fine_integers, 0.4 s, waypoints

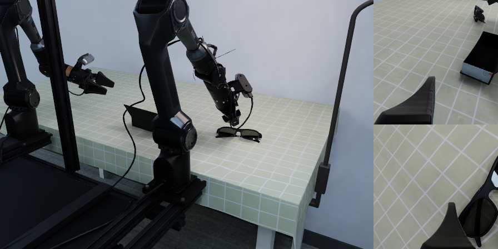R 310 -316 79, 62 -6 -78, -60 -67 -43, 50. L 248 157 121, 41 -84 -35, -90 -44 1, 85. Camera -596 -685 462, 79 47 -39, 51 -86 0
31014,-31636,7936,-25303,11443,-9150,5025,24783,15651,12110,18460,-11463,12786,8509

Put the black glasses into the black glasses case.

31990,-33339,6925,-23161,18116,-2577,4294,24780,15649,12110,18460,-11468,12783,8610
